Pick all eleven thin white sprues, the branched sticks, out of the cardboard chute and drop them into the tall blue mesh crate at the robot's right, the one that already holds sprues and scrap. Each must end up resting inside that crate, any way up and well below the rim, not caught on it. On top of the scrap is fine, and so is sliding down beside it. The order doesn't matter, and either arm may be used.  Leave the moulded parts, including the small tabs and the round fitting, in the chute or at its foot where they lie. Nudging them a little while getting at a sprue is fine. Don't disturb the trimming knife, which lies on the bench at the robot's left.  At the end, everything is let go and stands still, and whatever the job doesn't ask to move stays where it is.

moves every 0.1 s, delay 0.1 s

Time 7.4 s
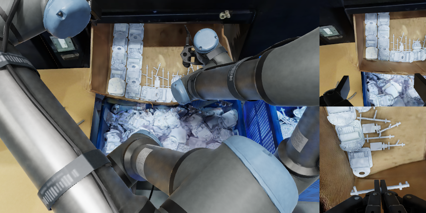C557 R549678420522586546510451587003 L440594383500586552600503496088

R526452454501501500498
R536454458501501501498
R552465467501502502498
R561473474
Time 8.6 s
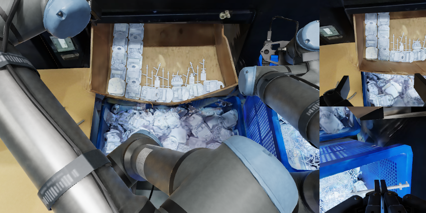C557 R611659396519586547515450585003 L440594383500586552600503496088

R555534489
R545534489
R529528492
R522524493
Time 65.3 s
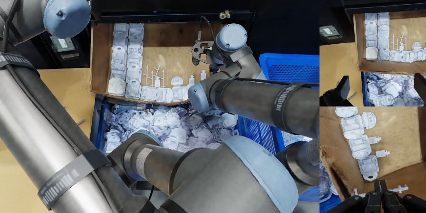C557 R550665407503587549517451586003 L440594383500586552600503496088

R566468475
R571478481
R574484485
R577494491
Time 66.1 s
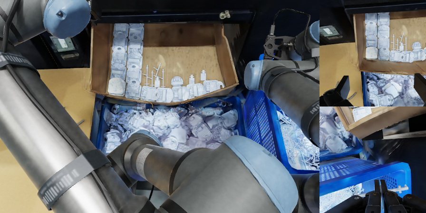C557 R604656397503587549517452586003 L440594383500586552600503496088

R569533489
R556537489
R545535490
R529528492
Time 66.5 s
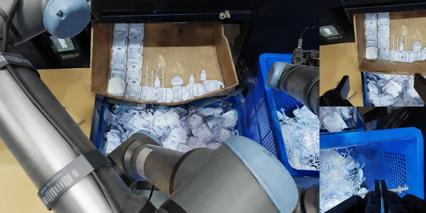C557 R627667394503587549517451586003 L440594383500586552600503496088

R522523493
R511513497500500500515
R507508498500500500515
R502503499500500500514
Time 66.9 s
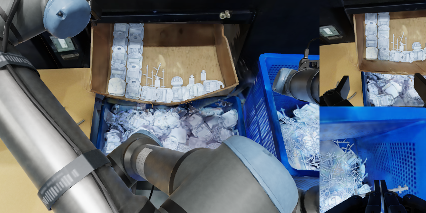C557 R634675392503587549517451586009 L440594383500586552600503496088

R502501499
hold
hold
hold
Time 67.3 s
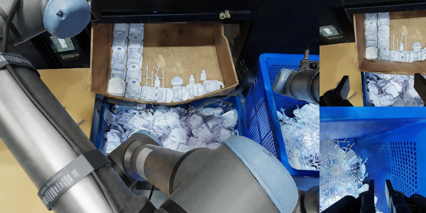C557 R635675391503587549517452586017 L440594383500586552600503496088

hold
R492491503
R484481505
R470468509
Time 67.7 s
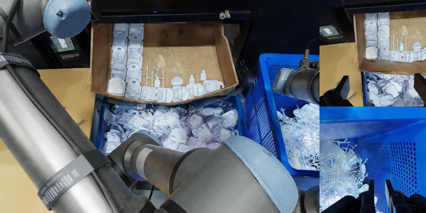C557 R633674392503587549517452586017 L440594383500586552600503496088

R462463511
R448462512
R441465512
R434473510
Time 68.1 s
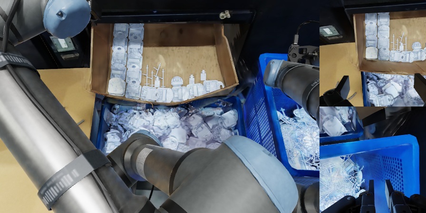C557 R618661395503587549517452586017 L440594383500586552600503496088

R432479509
R430488507
R429492507
R429501507
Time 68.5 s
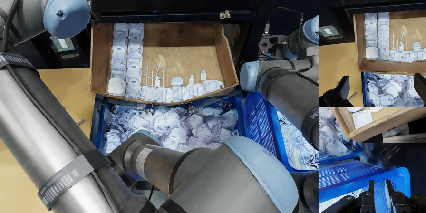C557 R593654398503587549517451586017 L440594383500586552600503496088

R429505508
R431515512
R434520516
R437528521
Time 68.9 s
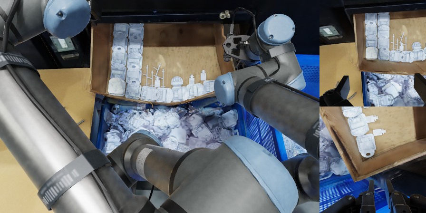C557 R567656401503587549517451586017 L440594383500586552600503496088

R439532523
R443536526
R445537528
R447539529
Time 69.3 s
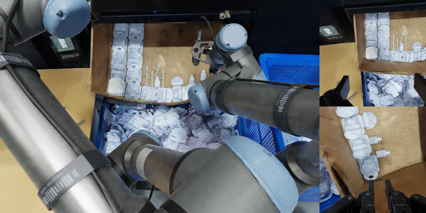C557 R545668409503587549517452586017 L440594383500586552600503496088

R448541529
R451543530
R452544531
R453545532
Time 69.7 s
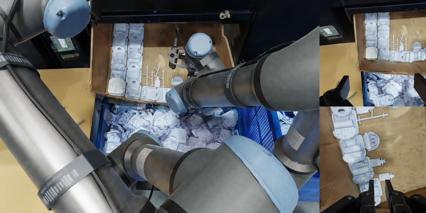C557 R526683420503587549517452586017 L440594383500586552600503496088

R454546532
R456547533
R456548533
R462543529
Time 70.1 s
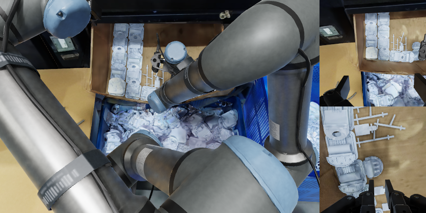C557 R509700431503587549517452586017 L440594383500586552600503496088

R466539526
R475529519
R480523516
R488513509
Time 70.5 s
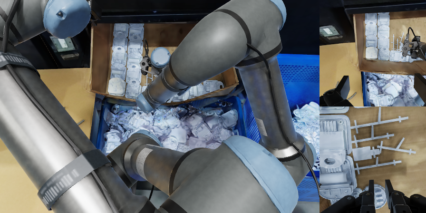C557 R497713440503587549517452586017 L440594383500586552600503496088

R492509506
R497504502
R498502501
hold
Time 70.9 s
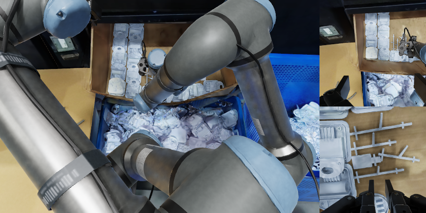C557 R495716442503587549517452586017 L440594383500586552600503496088

hold
R498506504
R496512508
R495522513
R496527516
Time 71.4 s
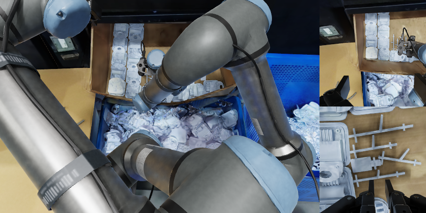C557 R494719444503587549517451586017 L440594383500586552600503496088

R498525514
R500518511
R501510506
R501507504
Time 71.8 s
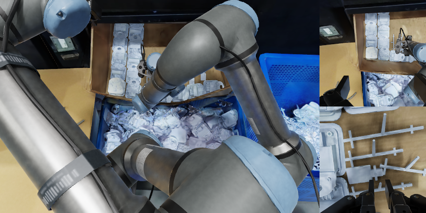C557 R493727448503587549517451586017 L440594383500586552600503496088

R500503501500500500483
R500502501500500500483
R500500500500500500485
hold
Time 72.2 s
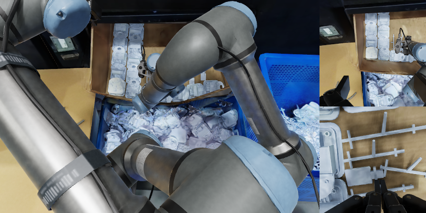C557 R493728449503587549517451586002 L440594383500586552600503496088

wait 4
R500496498
R500491496
R499482493
R499476490
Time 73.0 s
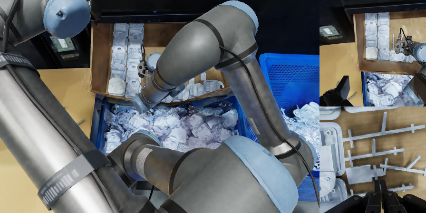C557 R493726448503587549517452586003 L440594383500586552600503496088

R498471488
R498470487
R498480492
R499491496
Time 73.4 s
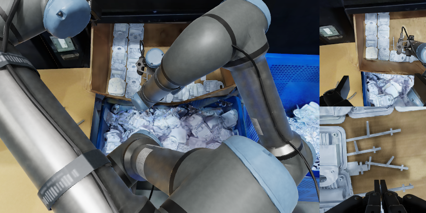C557 R493717444503587549517452586003 L440594383500586552600503496088

hold
hold
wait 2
R507491494
R515483488
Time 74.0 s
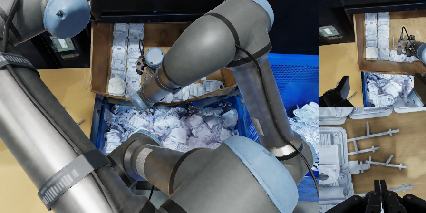C557 R493716443503587549517452586003 L440594383500586552600503496088

R526470480
R533464475
R540457470
R543455467
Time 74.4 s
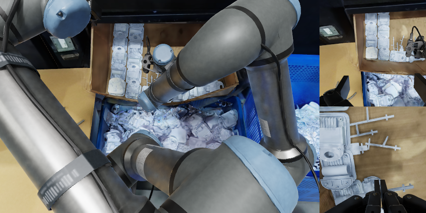C557 R502705436503587549517451586003 L440594383500586552600503496088

R546453467
R546454466
R548455468
R548456468
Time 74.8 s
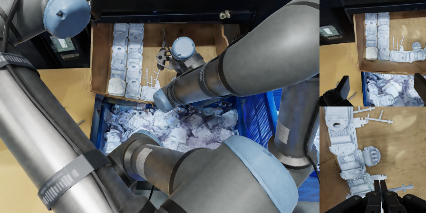C557 R519688424503587549517451586003 L440594383500586552600503496088

R551457469
R551458469
R554460470
R555462470
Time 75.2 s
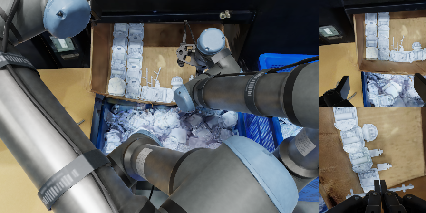C557 R538672413503587549517451586003 L440594383500586552600503496088

R558465472500501501498
R559467474500503502498
R564471477500504503498
R565475479500504502498
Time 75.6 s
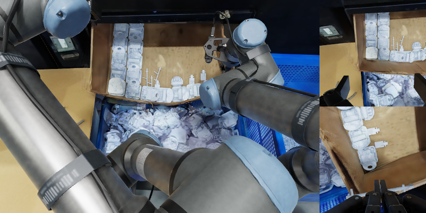C557 R560659403502587549520452585003 L440594383500586552600503496088

R569484485500504502498
R571489489500505502498
R573498493500505503498
R573503493500505503498
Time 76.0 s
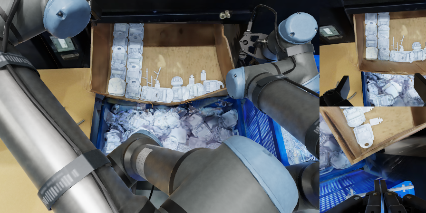C557 R585654398503587549526453584003 L440594383500586552600503496088

R572512493500505503498
R571516492501505503498
R567525490501503502498
R564531489
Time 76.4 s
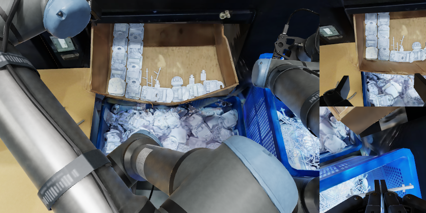C557 R611658396502587549533453582003 L440594383500586552600503496088

R553536489
R544535491
R529529493
R522524494
